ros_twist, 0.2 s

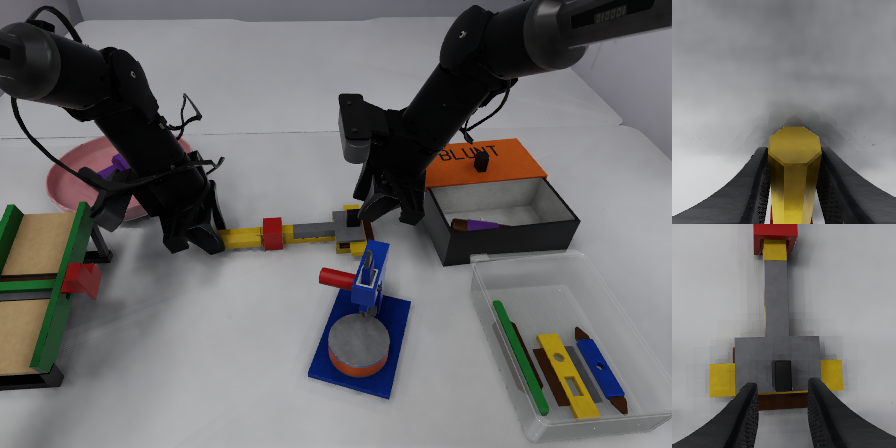R 436 -76 63, 10 44 -89, 99 6 14, 26. L 428 120 19, 2 -31 -95, 100 6 0, 25. Camera -2 -16 427, 74 -4 -67, -5 -100 0

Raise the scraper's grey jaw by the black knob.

right_twist: {linear: {x: 0.008, y: 0.013, z: -0.041}, angular: {x: 0.00, y: 0.00, z: 0.00}}
right_gripper: {position: 0.027}
left_twist: {linear: {x: 0.000, y: 0.000, z: 0.000}, angular: {x: 0.00, y: 0.00, z: 0.00}}
left_gripper: {position: 0.000}
